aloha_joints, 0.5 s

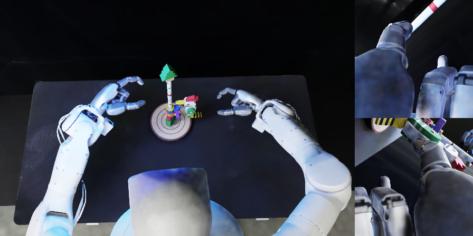R joints 79 -44 -18 58 -44 6 29, 547 -171 119, -9 86 -50, -98 3 22, 57, tips -53 -61 203, -52 -130 203, -26 -75 100, -5 -78 94, 13 -85 83. L joints 29 -36 73 96 -81 20 0, 516 115 294, 11 -96 -26, 99 12 0, 57, tips -50 64 199, -50 131 200, -25 76 99, -4 79 94, 15 84 84. Camera 67 -8 1231, 36 0 -93, -1 -100 -1
[0.504, -0.625, 1.279, 1.668, -1.417, 0.345, -0.002, 0.60, -0.050, 0.064, 0.199, -0.050, 0.131, 0.200, -0.025, 0.076, 0.099, -0.004, 0.079, 0.094, 0.015, 0.084, 0.084, 1.385, -0.763, -0.319, 1.009, -0.760, 0.097, 0.500, 0.60, -0.053, -0.061, 0.203, -0.052, -0.130, 0.203, -0.026, -0.075, 0.100, -0.005, -0.078, 0.094, 0.013, -0.085, 0.083]

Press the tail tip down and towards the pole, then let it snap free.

[0.504, -0.625, 1.279, 1.668, -1.416, 0.346, -0.001, 0.62, -0.050, 0.064, 0.199, -0.049, 0.130, 0.200, -0.025, 0.077, 0.099, -0.004, 0.079, 0.094, 0.015, 0.084, 0.084, 1.374, -0.766, -0.303, 1.009, -0.769, 0.099, 0.493, 0.62, -0.053, -0.062, 0.203, -0.051, -0.129, 0.203, -0.026, -0.075, 0.100, -0.005, -0.078, 0.094, 0.013, -0.085, 0.083]
